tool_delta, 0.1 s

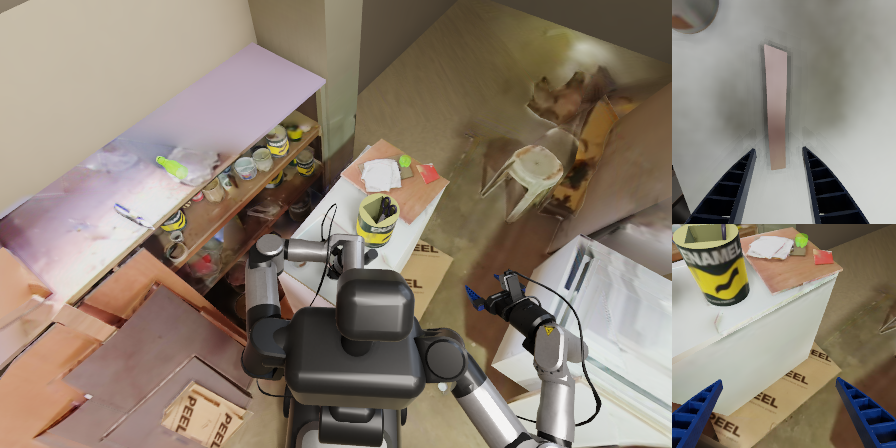R 469 1025 343, -28 60 75, 94 0 35, 102. L 5 1230 467, -18 97 18, 71 0 71, 42. Camera 1245, 0 88 48, 100 0 0

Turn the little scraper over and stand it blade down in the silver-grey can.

L500499503500500500499
